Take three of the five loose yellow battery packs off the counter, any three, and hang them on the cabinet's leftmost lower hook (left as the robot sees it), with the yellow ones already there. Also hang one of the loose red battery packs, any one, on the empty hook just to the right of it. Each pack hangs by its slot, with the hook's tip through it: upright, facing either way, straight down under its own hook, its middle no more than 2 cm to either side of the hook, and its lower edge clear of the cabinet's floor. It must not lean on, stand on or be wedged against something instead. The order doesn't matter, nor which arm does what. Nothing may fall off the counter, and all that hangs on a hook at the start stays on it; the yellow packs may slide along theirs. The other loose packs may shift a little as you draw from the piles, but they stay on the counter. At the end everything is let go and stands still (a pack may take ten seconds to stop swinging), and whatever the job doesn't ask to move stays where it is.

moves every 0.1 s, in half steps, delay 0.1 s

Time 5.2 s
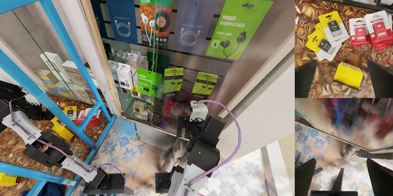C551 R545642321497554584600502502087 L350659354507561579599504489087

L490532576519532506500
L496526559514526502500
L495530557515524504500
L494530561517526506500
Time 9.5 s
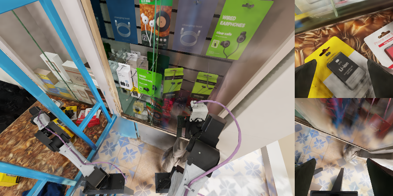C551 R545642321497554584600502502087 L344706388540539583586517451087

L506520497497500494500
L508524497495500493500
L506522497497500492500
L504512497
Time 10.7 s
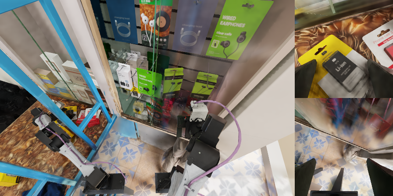C551 R545642321497554584600502502087 L344709388541538583586514451087

L502506498
L502506498
L502506498
L502506498
L502506498
L500506498
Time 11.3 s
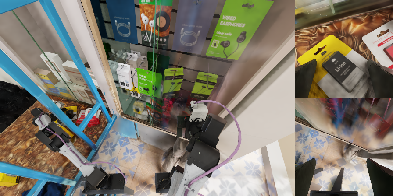C551 R545642321497554584600502502087 L344709388541537583586514451087

L500506498
L500506498
L500506498
L500504498
L500504498
L500504498
L500504498
L500504498
L500504498
L500504498
L500504498498498500460
L500504498498498500460
L496502499496498503460
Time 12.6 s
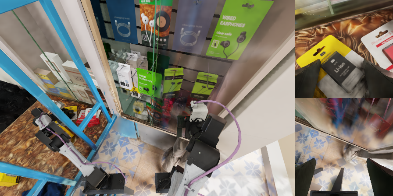C551 R545642321497554584600502502087 L345709388542536583586513451073

L496502499496498503460
L494502499497498504460
L494502501
L494502499
L496502499
L496502499
L496502499
L496502499
L496502499
L496502499
L498492498504500499490
L500480498510500497490
L508458497521502489490
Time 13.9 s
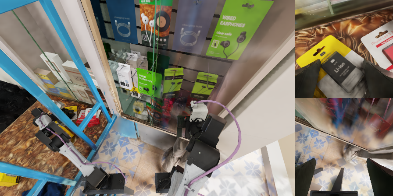C551 R545642321497554584600502502087 L345709388543535583586513451073

L514434496530504484490
L514434496524504485490
L507436493515504488490
L499434496511504494490
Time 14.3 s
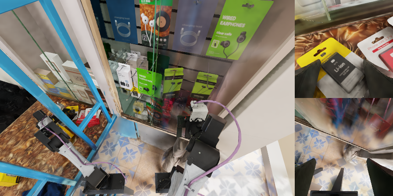C551 R545642321497554584600502502087 L348709388545525586586511451073

L494434497512502500490
L490434499513502504490
L490434499513502504490
L490436499513502506490
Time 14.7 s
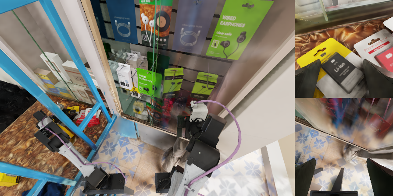C551 R545642321497554584600502502087 L349709388546524585587508451073

L490440501513502506490
L492454503509502507490
L497476504507502505490
L497492504
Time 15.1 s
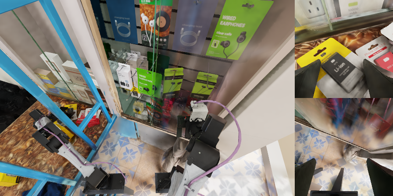C551 R545642321497554584600502502087 L348702388547520586586511451073

hold
L496500503
L496500503
L498502502
L498504502
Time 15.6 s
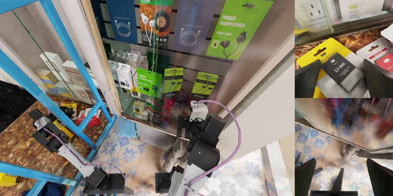C551 R545642321497554584600502502087 L348701388547520586586512450073

L500504502
L500504500
L500506500
L500504500
L500504500
L500506500
L500504500
L500504500
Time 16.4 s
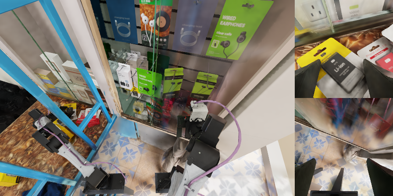C551 R545642321497554584600502502087 L347700388547520586586514450073

L500504500
L494496499498496500490
L485486496496492501490
L471472492496486501490
L460456485494480499490
L440440474494468497490
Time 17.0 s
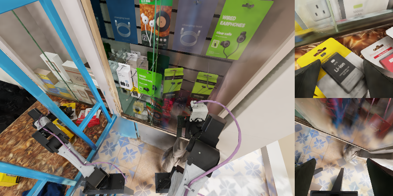C551 R545642321497554584600502502087 L345699388544521588587516453072

L427434463492458497490
L425450453491450489490
L427472449490446485490
L434498446491444479490
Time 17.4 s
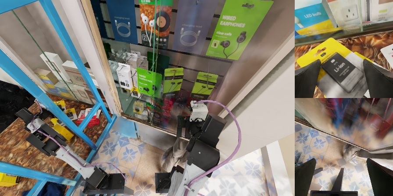C551 R545642321497554584600502502087 L332687384525520595592525471072

L438512444495444476490
L442518441499444476490
L446516439501444476490
L449514436505444475490
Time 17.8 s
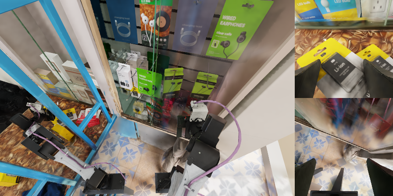C551 R545642321497554584600502502087 L321687377501518598597523495072

L451514434507444479490
L454516429511444478490
L458520425513444478490
L463526418515444478490
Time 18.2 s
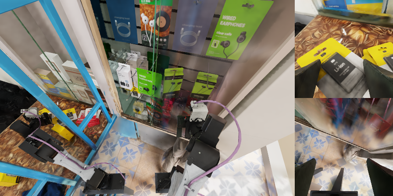C551 R545642321497554584600502502087 L314688367477512596596519521072

L466528412518444480490
L476532406519448479490
L483536401519452479490
L490536410516460482490
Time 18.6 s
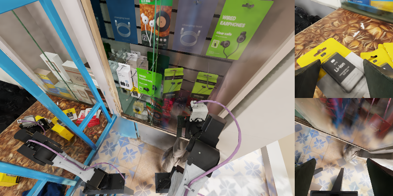C551 R545642321497554584600502502087 L310691355455504589589513544072

L497542418514468482490
L506546423512474484490
L511554428510480485490
L511554442508484483490
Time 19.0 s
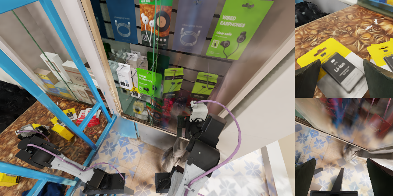C551 R545642321497554584600502502087 L310695342443499582582508557072

L506566465504488483490
L506576481502492484490
L505584489500494484490
L503580490500494484490
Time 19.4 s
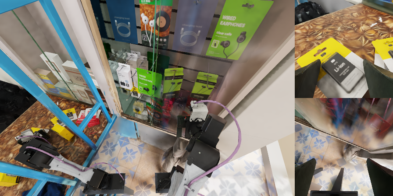C551 R545642321497554584600502502087 L310699338441498580580506560072

L501564490502492486490
L499552490502492488490
L497546490503492490490
L495544493501494492490
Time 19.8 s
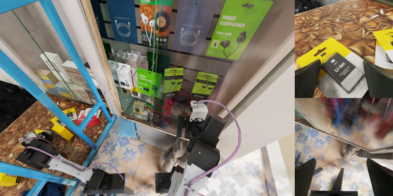C551 R545642321497554584600502502087 L310705338440499580580504560072

L495544493501494492490
L495540493501494492490
L497534492501494492490
L497528492501494492490
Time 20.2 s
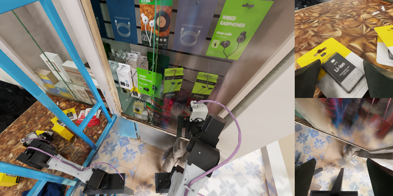C551 R545642321497554584600502502087 L310708338440500580580503560072

L497524492501494494490
L497524492501494494490
L497526492503494494490
L497522492501494492490
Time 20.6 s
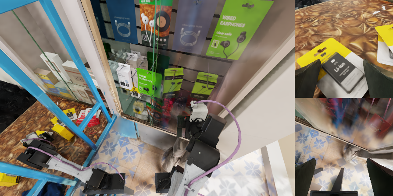C551 R545642321497554584600502502087 L310709338440500580580503560072

L497514494501496494490
L497504496
L500504498
L500504498
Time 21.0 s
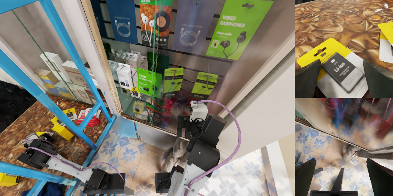C551 R545642321497554584600502502087 L309711337438501579579501562072

hold
hold
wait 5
L502500500500500500515
L502500500500500500515
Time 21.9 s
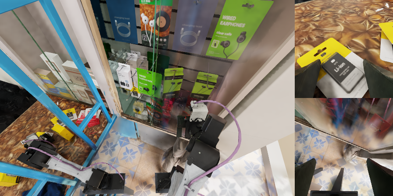C551 R545642321497554584600502502087 L309711337438501578578500562073

L502500500500500500514
hold
hold
hold
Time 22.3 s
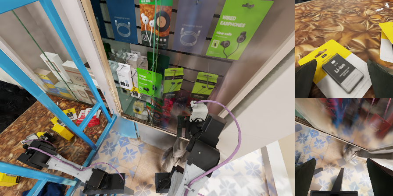C551 R545642321497554584600502502087 L309711337438501578578500562086

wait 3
L502486500497498496500
L500470500495494493500
L495448507492484483500
L490430513487476477500
L482424520485470478500
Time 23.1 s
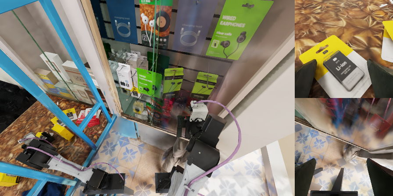C551 R545642321497554584600502502087 L309712336435513575575493566086

L476418529486470484500
L467416526488470485500
L464416521488468485500
L466418517488468483471
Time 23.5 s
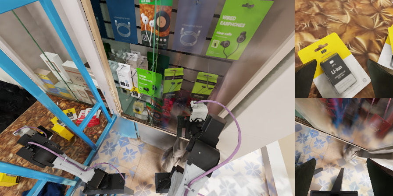C551 R545642321497554584600502502087 L308709338431537562563487577086

L468418516488468483471
L474418514490470483483
L477418511490470485500
L483426508490468483500
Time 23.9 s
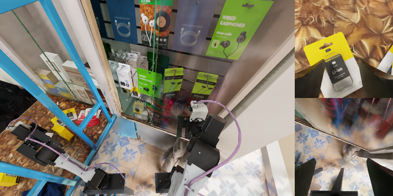C551 R545642321497554584600502502087 L306706338433558546548486587058

L487438508487468481500
L493458505487468479500
L498482500485468478500
L505504495482468474500
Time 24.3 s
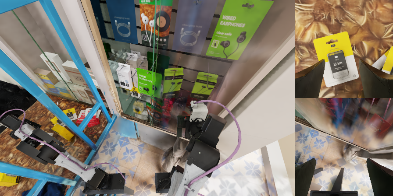C551 R545642321497554584600502502087 L306698337437572529532489594058

L505510495483468476500
L500518502488474485500
L495522507493480495500
L497524508494486497500
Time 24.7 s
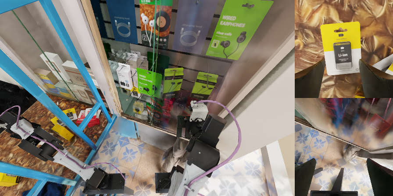C551 R545642321497554584600502502087 L307701334446583513516495599058

L501520508494490497500
L502516512496494499500
L502510514496496499500
L502510514
